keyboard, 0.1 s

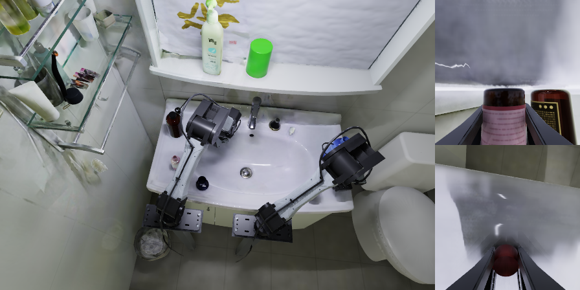R 528 1015 358, 17 98 1, 8 -1 -100, 24. L -60 1002 639, -66 58 47, -58 1 -82, 38. Camera 1031, 1 88 48, 100 -2 0

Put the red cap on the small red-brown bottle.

R> a4 r9 q2 j1 x12 L> a2 r6 s8 q2 l1 x20
